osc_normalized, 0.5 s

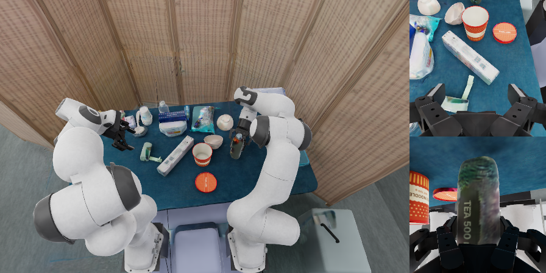R 442 -229 121, -82 35 -45, -40 -92 1, 54. L 385 293 293, 5 -57 -82, -100 -9 0, 85. Camera -160 -35 1172, 54 -1 -84, -1 -100 1

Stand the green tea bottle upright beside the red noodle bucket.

[-0.001, 0.001, -0.089, 0.000, 0.000, 0.000, 0.66, 0.000, 0.000, 0.000, 0.000, 0.000, 0.000, -1.00]
